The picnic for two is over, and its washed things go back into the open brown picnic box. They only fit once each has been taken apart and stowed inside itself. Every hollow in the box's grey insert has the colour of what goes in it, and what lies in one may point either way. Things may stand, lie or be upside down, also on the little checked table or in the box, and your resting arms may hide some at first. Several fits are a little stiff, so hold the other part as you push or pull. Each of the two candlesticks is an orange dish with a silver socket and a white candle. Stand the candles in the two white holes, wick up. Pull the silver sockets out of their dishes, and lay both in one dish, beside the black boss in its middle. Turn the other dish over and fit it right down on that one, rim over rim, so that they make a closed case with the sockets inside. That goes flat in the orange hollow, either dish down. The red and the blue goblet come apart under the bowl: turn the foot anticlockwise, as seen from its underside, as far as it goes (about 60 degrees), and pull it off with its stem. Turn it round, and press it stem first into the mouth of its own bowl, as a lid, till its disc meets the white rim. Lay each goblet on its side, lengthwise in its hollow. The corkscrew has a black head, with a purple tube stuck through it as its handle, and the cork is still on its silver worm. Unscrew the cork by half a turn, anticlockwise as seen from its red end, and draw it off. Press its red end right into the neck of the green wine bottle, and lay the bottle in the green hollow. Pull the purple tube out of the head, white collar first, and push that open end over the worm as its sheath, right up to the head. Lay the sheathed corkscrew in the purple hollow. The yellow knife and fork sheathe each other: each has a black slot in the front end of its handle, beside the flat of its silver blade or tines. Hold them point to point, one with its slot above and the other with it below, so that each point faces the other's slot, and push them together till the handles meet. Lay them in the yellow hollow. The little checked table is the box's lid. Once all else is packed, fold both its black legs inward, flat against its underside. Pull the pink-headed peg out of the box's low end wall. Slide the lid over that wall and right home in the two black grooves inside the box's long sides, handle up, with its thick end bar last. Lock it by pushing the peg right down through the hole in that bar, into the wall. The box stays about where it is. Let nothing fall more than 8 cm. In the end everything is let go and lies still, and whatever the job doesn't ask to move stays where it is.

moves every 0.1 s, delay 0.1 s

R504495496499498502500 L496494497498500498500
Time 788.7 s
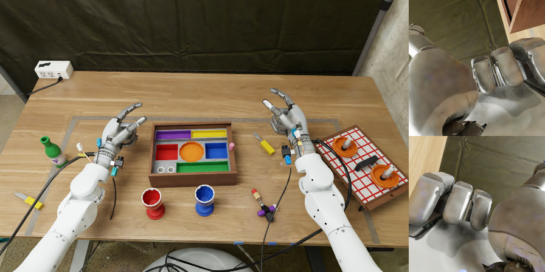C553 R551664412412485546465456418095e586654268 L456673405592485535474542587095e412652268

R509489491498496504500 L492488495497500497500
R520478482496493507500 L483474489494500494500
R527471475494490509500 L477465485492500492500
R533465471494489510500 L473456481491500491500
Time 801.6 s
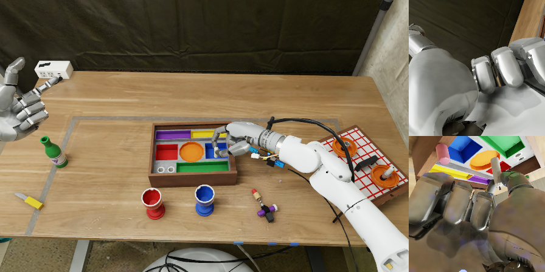C553 R510683379440579486520498402009e599642277 L414605377575460553515588545095e377619240

R462502499500492500494
R463503499500492501494
R463504499500492501494
R463504499500492500494
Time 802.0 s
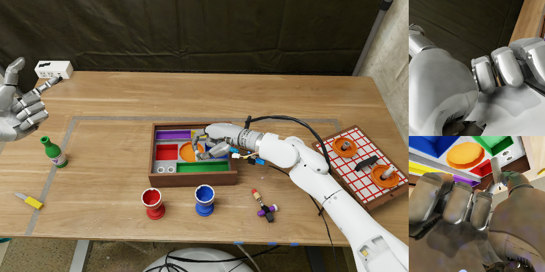C553 R495686377442579479531497405009e590644285 L414605377575460553515588545095e377619240

R462504499500492500494
R463504499500492500494
R465505499500492500494
R478501501500495500494
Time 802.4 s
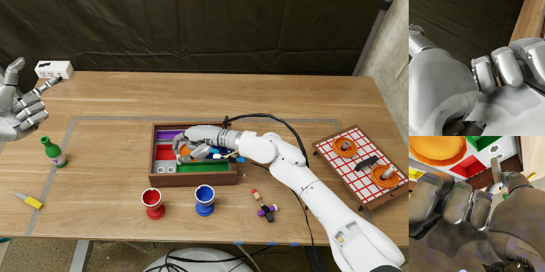C553 R481689376445578472541497409009e581644292 L414605377575460553515588545095e377619240

R482501502500497500494
R482503501501497500494
R480504499501496501494
R484503500500496501494
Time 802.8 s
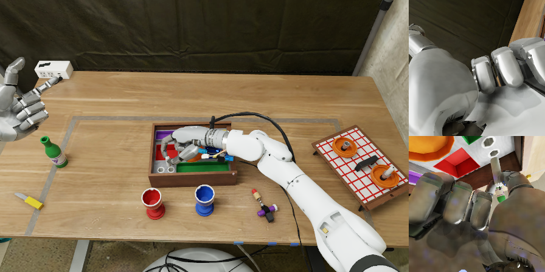C553 R473691375446578469547497412009e574643297 L414605377575460553515588545095e377619240

R491501502
R493502503
R495503502501499500494
R495505501
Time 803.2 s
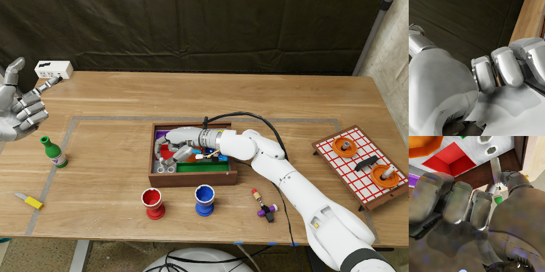C553 R469693375447578467549497413009e570642300 L414605377575460553515588545095e377619240

R495504502
R497502502
R499503501
R500504502500499500494
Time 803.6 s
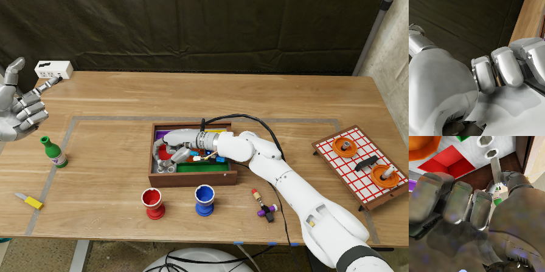C553 R467695375447578467550497413009e567641301 L414605377575460553515588545095e377619240

R500503501
R500499502
R500497502
R500498502
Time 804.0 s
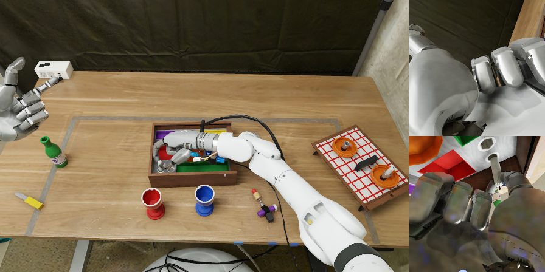C553 R467696375448578466551496414009e566641302 L414605377575460553515588545095e377619240

R500498502
R500498502
R500498501
hold
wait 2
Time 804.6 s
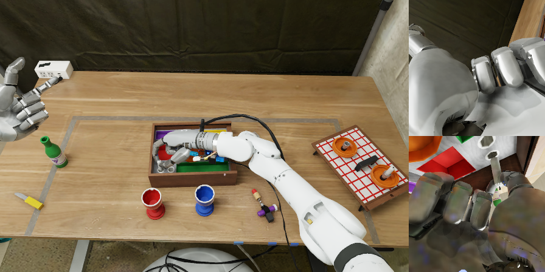C553 R467695375448578466551497414009e566641302 L414605377575460553515588545095e377619240

hold
R501502500502500497494
R501504498504500494494
R500504496503499496494
R500505496
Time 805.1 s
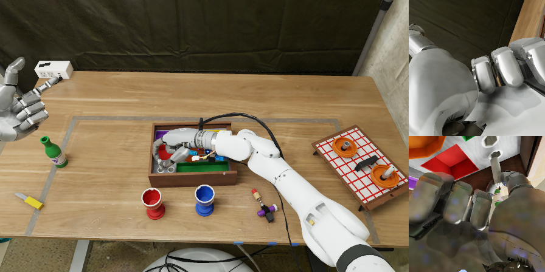C553 R467696375451582469550498414009e568641301 L414605377575460553515588545095e377619240

R501506498
R500504499
R498503499
R498504498
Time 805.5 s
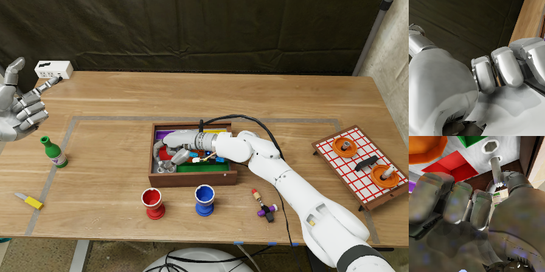C553 R468697375452582469550497414009e568641301 L414605377575460553515588545095e377619240

R499506498
R500509498
R500511498
R501512497
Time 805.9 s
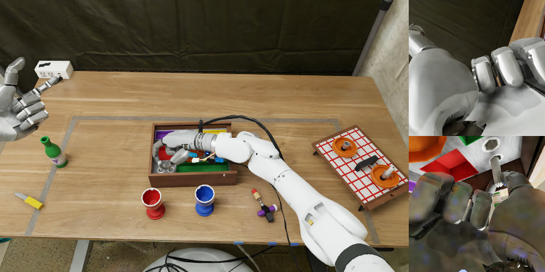C553 R467698375450581470551499414009e567641302 L414605377575460553515588545095e377619240

R500500500500500500494
R500500500
hold
hold
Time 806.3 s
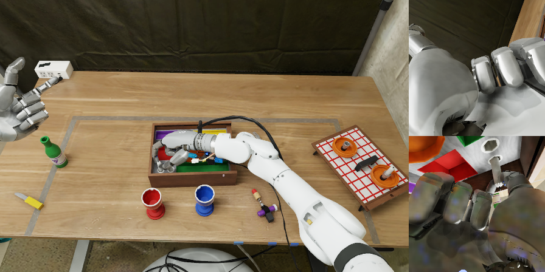C553 R467698375450581469551499414009e566641302 L414605377575460553515588545095e377619240

hold
R500498500
R500495500
R500495500
R502498498
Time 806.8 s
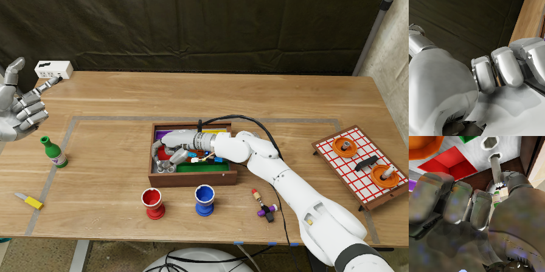C553 R466697375450581470551499414009e567641301 L414605377575460553515588545095e377619240

R504501497499500499494
R503502498
R501502499
R500503499
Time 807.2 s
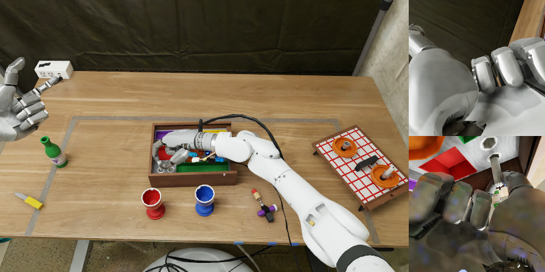C553 R467696375451582469551498414009e567641301 L414605377575460553515588545095e377619240

R500504499
R498503498
R497502498
R498502497
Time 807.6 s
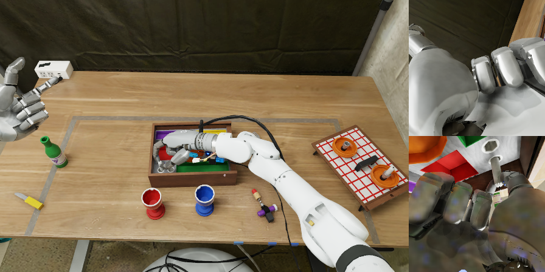C553 R467697375451581470551498414009e567641301 L414605377575460553515588545095e377619240

R499502497
R500501497
R501501497
R503502498
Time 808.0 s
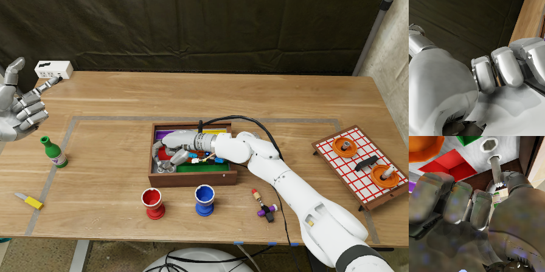C553 R467697375451582470551499414009e567641301 L414605377575460553515588545095e377619240

R503502500
R502502501
R501501501
R500502502
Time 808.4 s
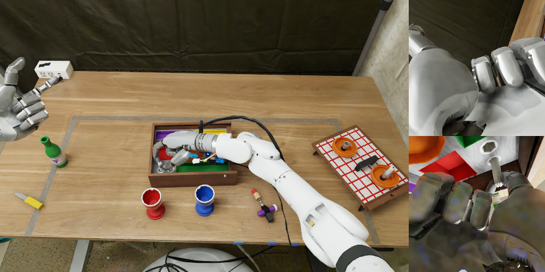C553 R467697375451581469551499414009e567641301 L414605377575460553515588545095e377619240

R500502502
R499502501
R499502500
R498502498
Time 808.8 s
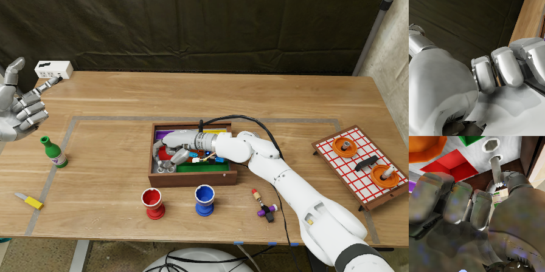C553 R467697375451581469551499414009e567641302 L414605377575460553515588545095e377619240

R498502497
R500503497
R502504497
R502506498
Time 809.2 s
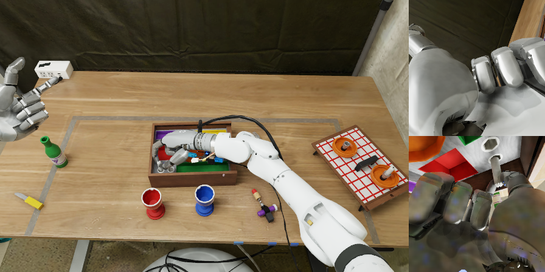C553 R467697375451582470551499414009e566641301 L414605377575460553515588545095e377619240

R502507498
R501510498
R502511498
R502508499
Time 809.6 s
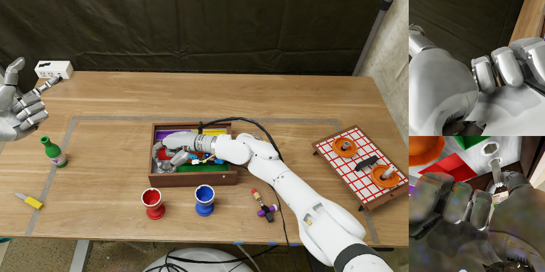C553 R467699375450581470551499414009e566641302 L414605377575460553515588545095e377619240

R502507499
R502507499
R502507499
R502506499
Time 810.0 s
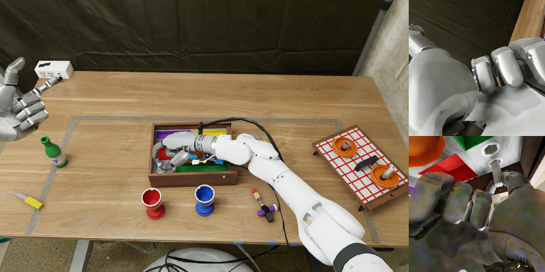C553 R467699375450581470551499414009e566641302 L414605377575460553515588545095e377619240

R502505499
R502504499
R502503499
R502503499
R502503499499500499514
R501503499499500500514
R501502500500500500511
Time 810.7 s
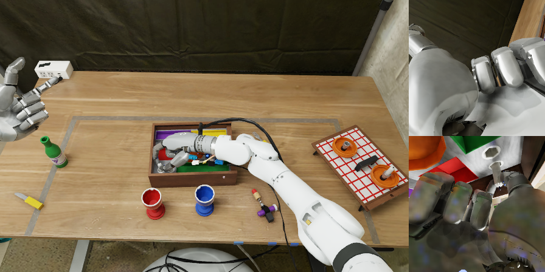C553 R467701375451581469551498414013e565641302 L414605377575460553515588545095e377619240

R498496500
R497495500
R498497500
R499499501
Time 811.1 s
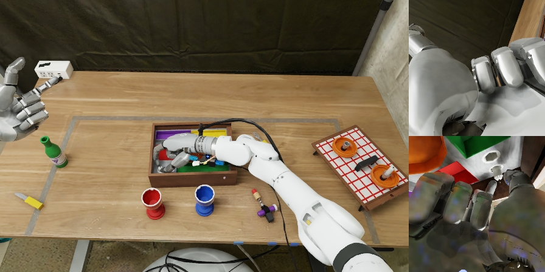C553 R468701374451582469551498414017e565641302 L414605377575460553515588545095e377619240

R499494501
R499489500
R501482500
R502478500
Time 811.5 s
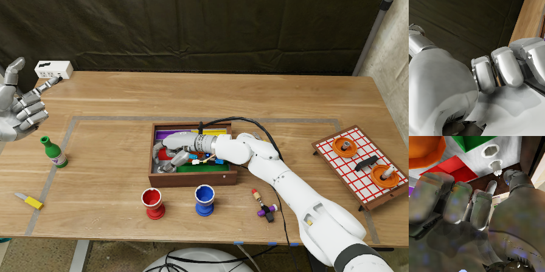C553 R467698375451581469551498414017e567641301 L414605377575460553515588545095e377619240

R508480501500501500500
R514484501500503499500
R526490502500505498500
R534492501501507498500
